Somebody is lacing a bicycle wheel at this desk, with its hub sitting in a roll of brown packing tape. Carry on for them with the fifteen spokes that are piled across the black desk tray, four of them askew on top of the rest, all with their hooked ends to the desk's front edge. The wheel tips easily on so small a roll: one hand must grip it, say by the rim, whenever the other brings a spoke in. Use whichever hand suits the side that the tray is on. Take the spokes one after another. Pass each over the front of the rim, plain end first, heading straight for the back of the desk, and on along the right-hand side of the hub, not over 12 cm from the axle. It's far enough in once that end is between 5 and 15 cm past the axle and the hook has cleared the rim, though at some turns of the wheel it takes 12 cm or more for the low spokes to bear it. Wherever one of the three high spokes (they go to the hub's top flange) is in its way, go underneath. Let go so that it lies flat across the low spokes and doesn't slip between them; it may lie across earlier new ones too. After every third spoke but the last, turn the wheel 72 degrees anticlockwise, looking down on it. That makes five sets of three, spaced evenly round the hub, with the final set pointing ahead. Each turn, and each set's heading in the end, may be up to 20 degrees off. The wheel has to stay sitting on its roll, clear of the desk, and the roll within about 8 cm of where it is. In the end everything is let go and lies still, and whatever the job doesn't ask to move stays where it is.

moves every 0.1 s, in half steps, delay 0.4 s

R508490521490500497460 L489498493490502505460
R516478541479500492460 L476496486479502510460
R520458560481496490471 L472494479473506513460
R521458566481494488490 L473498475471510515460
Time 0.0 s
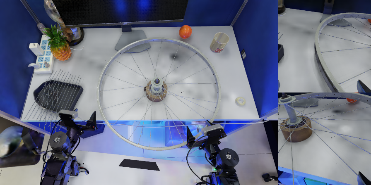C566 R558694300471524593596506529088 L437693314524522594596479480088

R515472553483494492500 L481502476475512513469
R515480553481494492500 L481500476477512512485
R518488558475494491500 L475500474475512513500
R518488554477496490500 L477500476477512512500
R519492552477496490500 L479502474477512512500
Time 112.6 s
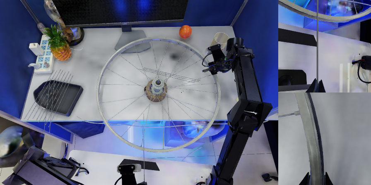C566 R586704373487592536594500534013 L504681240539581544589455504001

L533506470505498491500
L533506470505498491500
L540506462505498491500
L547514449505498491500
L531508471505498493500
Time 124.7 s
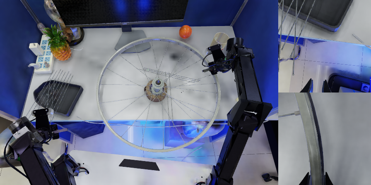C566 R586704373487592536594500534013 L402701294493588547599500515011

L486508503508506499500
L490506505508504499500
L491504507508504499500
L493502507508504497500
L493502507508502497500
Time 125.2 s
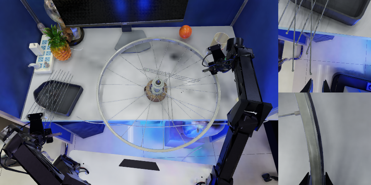C566 R586704373487592536594500534013 L395706292494588547599500513011

L493504507508502499500
L495502509508502499500
L499496510508504499500
L501494512508504497500
L503494512508502497500
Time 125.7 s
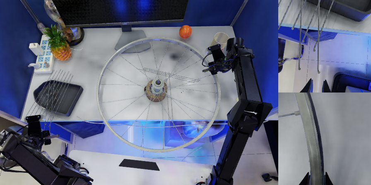C566 R586704373487592536594500534013 L392708290494588547599500513011

L503494512508502497500
L501492512508502497500
L501494508
L499496506
hold
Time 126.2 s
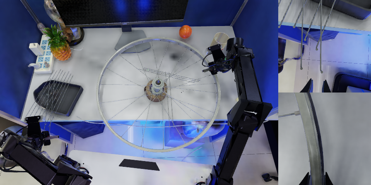C566 R586704373487592536594500534013 L391709290494588548599500512011

hold
hold
hold
L501510506
L499520510
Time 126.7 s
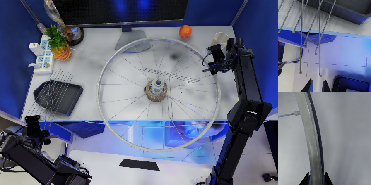C566 R586704373487592536594500534013 L391708291495586550599499512011

L499526510
L498516504
L498514502
L498516502
L498520502
L496518502
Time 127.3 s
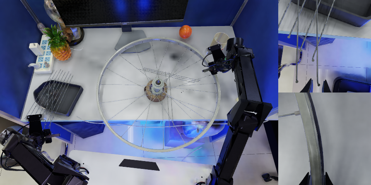C566 R586704373487592536594500534013 L391711294496586551599499510011

L496518502
L498516500
L498510498
L498506496
L497506494
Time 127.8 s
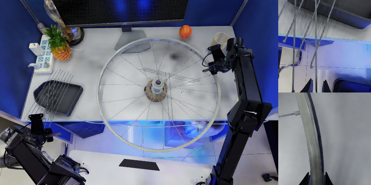C566 R586704373487592536594500534013 L391713295496586551599498510011

L497506494
L497506494
L500504496
hold
hold
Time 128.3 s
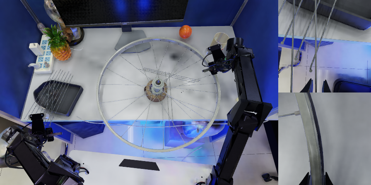C566 R586704373487592536594500534013 L391714296496586551599498510011

hold
L500500500500500500489
L500500500500500500489
hold
hold
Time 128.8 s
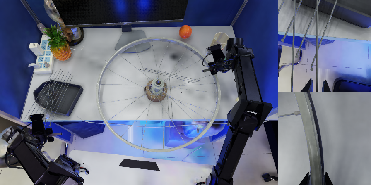C566 R586704373487592536594500534013 L391715295495586550599499511011

hold
L500484500
L500468500
L511448493
L522438484
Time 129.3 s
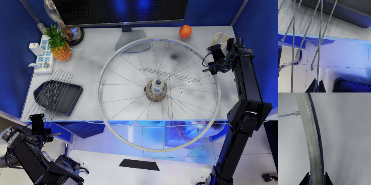C566 R586704373487592536594500534013 L391715295495586550599499511001

L521460486
L513488493
L506500497
hold
hold
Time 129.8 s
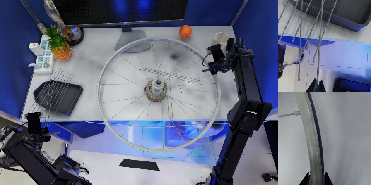C566 R586704373487592536594500534013 L392705294494586550599500512001

L502496502
L502496502
hold
hold
hold
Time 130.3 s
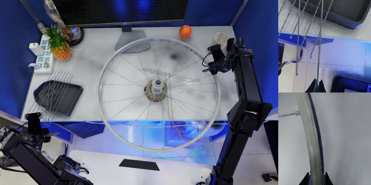C566 R586704373487592536594500534013 L393705293495587550599499512001

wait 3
L528490503
L557480506500500496499
L549486503497496492499
L546488497497492490499
L556484498497492492499
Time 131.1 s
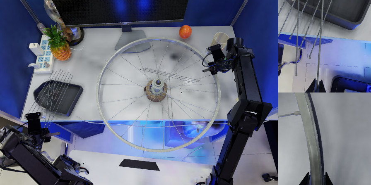C566 R586704373487592536594500534013 L394704293495586551599499511001

L568478501497492492499
L540488498495490494499
L538488496495488494499
L552482495497490494499
L562476496499490492499
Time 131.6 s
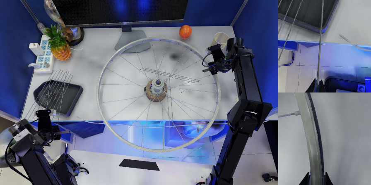C566 R586704373487592536594500534013 L409699295500585552600495508001

L534488497497486494499
L532486497497486494499
L548478495500490496499
L560474494499492494499
L530484497500486496499
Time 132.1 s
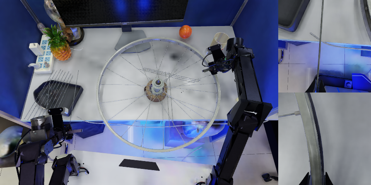C566 R586704373487592536594500534013 L423694294506586551599489508001

L530484497502486496499
L545478491502492496499
L559474490501492494499
L532482497504488496499
L531484493504488496499
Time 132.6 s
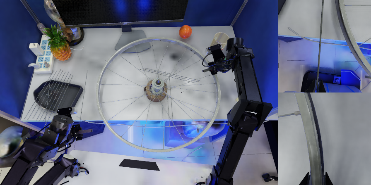C566 R586704373487592536594500534013 L436690292511587549598483508001

L545478485504492496499
L558476482503492492499
L533482493506490495499
L531482489506490495499
L542480480505494493499
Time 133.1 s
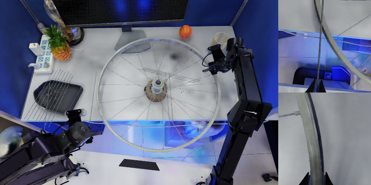C566 R586704373487592536594500534013 L449685288516587547597479507001

L556478474503494492499
L535484488505492493499
L533486485505492493499
L542482474505494491499
L553480464505494489499
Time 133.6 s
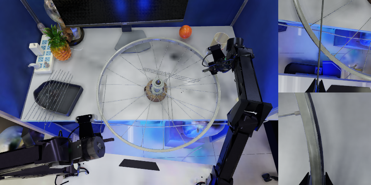C566 R586704373487592536594500534013 L461681281521587545596473507001

L532486483505494493499
L534488480507494493499
L545488471507496491499
L554490462505496489499
L536490480505494491499
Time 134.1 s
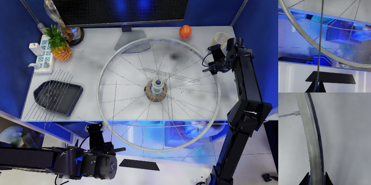C566 R586704373487592536594500534013 L472678273525586544595469508001

L536494478507494489499
L545494467507496489499
L556496458507496487499
L540494478507494489499
L538498476507494489499
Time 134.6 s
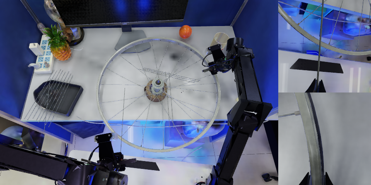C566 R586704373487592536594500534013 L482677264528585543593464509001

L545500467507496489499
L554504454507498487499
L538498476507496489499
L538500476507496487499
L545502465507496487499
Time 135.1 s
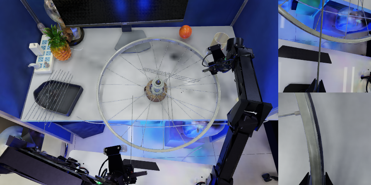C566 R586704373487592536594500534013 L492677254533584544591460509001

L553508452507496487499
L536502474507496489499
L534504474507496489499
L543506465507496487499
L549514453507498485499
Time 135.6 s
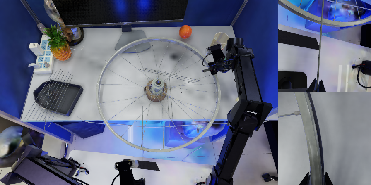C566 R586704373487592536594500534013 L503680243537582544589455509001

L533506472507498487499
L533504472507496487499
L542508463507496487499
L547516453507496487499
L531508473507496489499
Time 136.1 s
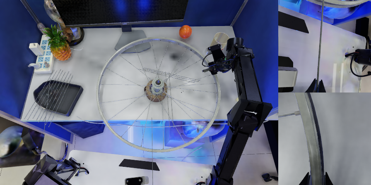C566 R586704373487592536594500534013 L511684232542579544586450509001

L531506473507496489499
L540508464509496487499
L547518453509498487499
L531508471507498489499
L531504473507498489499
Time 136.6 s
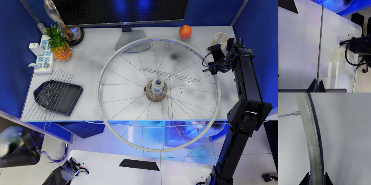C566 R586704373487592536594500534013 L520688222545577545583445510001

L541506466507496487499
L546518455509496487499
L527510471507498491499
L530506477507498491499
L541508468507498489499
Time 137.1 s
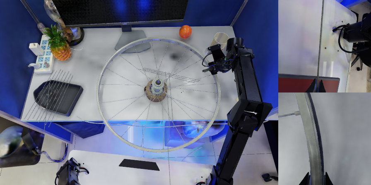C566 R586704373487592536594500534013 L530693211549574546580440510001

L548520461509498491499
L531514509509498505499
L516502561508498517499
L512496581506500521499
L506490582504502522499
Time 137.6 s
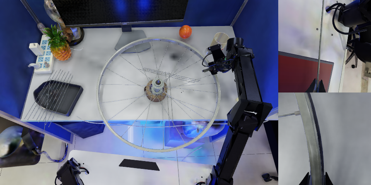C566 R586704373487592536594500534013 L539698201552572546577437510001

L496488577504504522499
L492490579504504524499
L494492557504502516499
L494490559504502516499
L493490565504504518499
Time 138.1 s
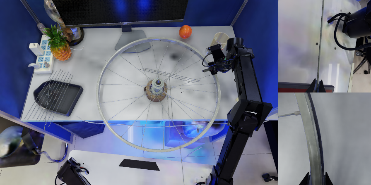C566 R586704373487592536594500534013 L542702213541578547586449511001

L494490581504504520499
L497490565505502514499
L494490559505502514499
L492490563504504518499
L494488581504504520499
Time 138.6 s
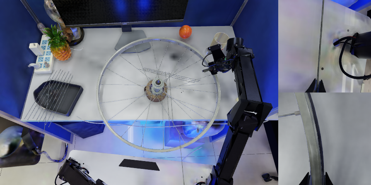C566 R586704373487592536594500534013 L542702227528585545593464510001

L495492565505502514499
L492496557505504514499
L492498561504504516499
L494496581504502518499
L495498565505502514499
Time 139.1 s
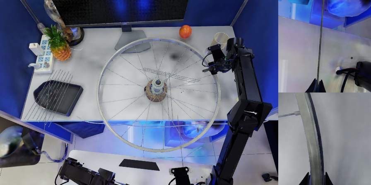C566 R586704373487592536594500534013 L542701243517588544597476510001

L492500557507504509499
L494500561507504507499
L496498579507502505499
L499490564506500503499
L498492559509502505499
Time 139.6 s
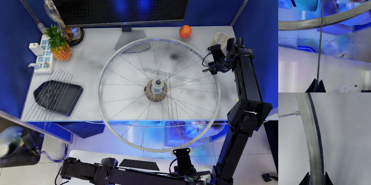C566 R586704373487592536594500534013 L541701257509590543599486509001

L497496565509504507499
L494504581511502511499
L497502565511500509499
L496502561513502509499
L495502567513504511499
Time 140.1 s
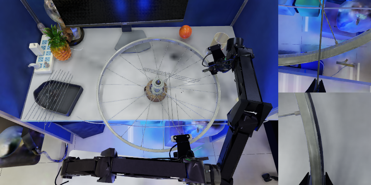C566 R586704373487592536594500534013 L541702270505590543599490508001

L495504585515502512499
L493502567515500510499
L492502561515502509499
L496500561515502507499
L497500571515500507499
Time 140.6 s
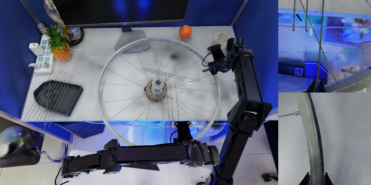C566 R586704373487592536594500534013 L541704285500589545600496507001

L495500567515500507499
L494496541511502505499
L497500530510502503499
L499504528510500501499
L497504528510500503499
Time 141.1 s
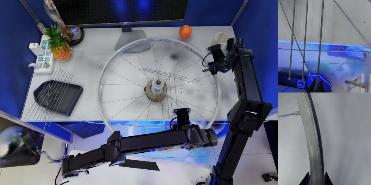C566 R586704373487592536594500534013 L540707300496587550600500508001

L495502529510500503499
L496502524510500503499
L496502523510500503499
L496502523510500503499
L495502525510500503499
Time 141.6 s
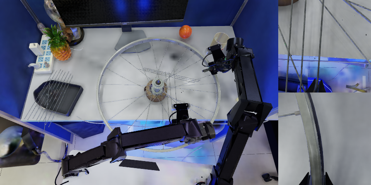C566 R586704373487592536594500534013 L540708305496586551600501507001

L496500521508500503499
L495496513508498503499
L497496508506498501499
L495494507506500503499
L495494507506500503499
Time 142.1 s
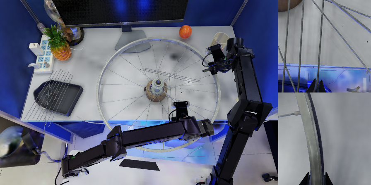C566 R586704373487592536594500534013 L540710308496585553600501506001

L495494507506500503499
L495496507506498501499
L496498504
L498498502
L500496502
L500496502
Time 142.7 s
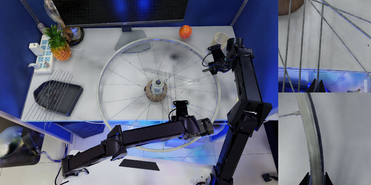C566 R586704373487592536594500534013 L540710309495584554600502506001

L502496500
L500496500
L500496500
hold
hold
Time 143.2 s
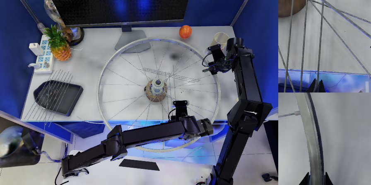C566 R586704373487592536594500534013 L539710310494583555600502507001

hold
L500498500500500500514
L500498500500500500510
L500498500500500500506
hold
hold
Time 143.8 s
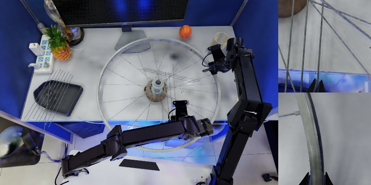C566 R586704373487592536594500534013 L539710310495583555600502507003

hold
L501470494499502494500
L503440486501502486500
L502416480500502480500
L504414477500502478500
L503454486499502488500
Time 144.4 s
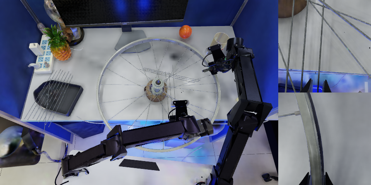C566 R586704373487592536594500534013 L539709310495583556600501507011

L501490492
L500512496
L500514496
L502514496
L502512498
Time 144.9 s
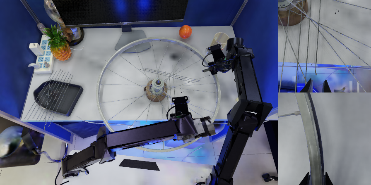C566 R586704373487592536594500534013 L540691307507581558599487506011

L504508498
L502508498
L502504500
hold
hold
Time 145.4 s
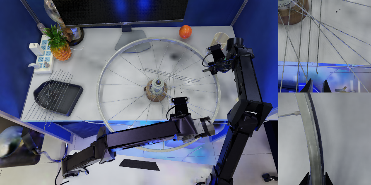C566 R586704373487592536594500534013 L540692307507582557599488506011

hold
R500500500502500500531 L470500499
R500500500500500500531 L439500498498502502500
R506502499500500496523 L454490499
R522484498499502490505 L454484505502504496500
R524464496499504490500 L440494500500506500500
R518450496499502492500 L428492499500506500500
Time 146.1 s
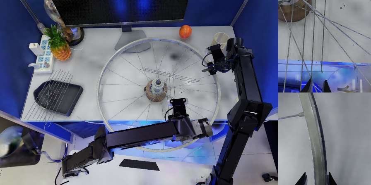C566 R583703373482591536593505535039 L534695305504583555599491505011

R513470493497502494500 L456490503
R507490469493512495500 L458492500502504498500
R501498448491522495500 L441496498500506500500
R498484444497526494500 L426492500500506500500
R501484470501518494500 L456492503
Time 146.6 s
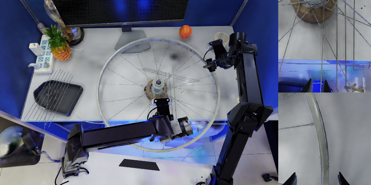C566 R584694373484591538594502535043 L521693305506583555600491503011

R504500465499520494500 L456496501500504500500
R503512449497526494500 L441500498500506502500
R500508440497532494500 L426496500500506502500
R503502468501522494500 L454496501
R502506466501522494500 L454498501500504500500
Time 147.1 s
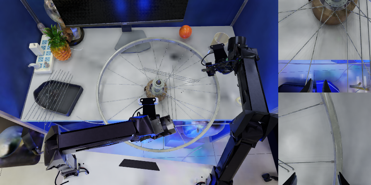C566 R581692363488592536597504523043 L508692305507583555600491500011

R501510452499526494500 L441502498500506502500
R498508440497530494500 L425498498500506502500
R504504465499522494500 L456498499
R504506463499522494500 L456500499500506502500
R501510450497526494500 L439504498498506502500
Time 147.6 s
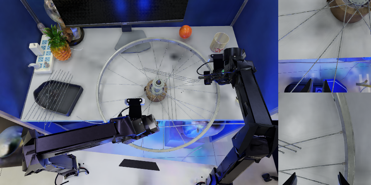C566 R579693351495593536600504505043 L494692304508584554600492498011

R498510438497530494500 L424500500498506502500
R504506463499522494500 L454500499
R506506463499524494500 L453502497500506504500
R503510449497526494500 L437506496498506504500
R497510436495530494500 L423504498500506504500
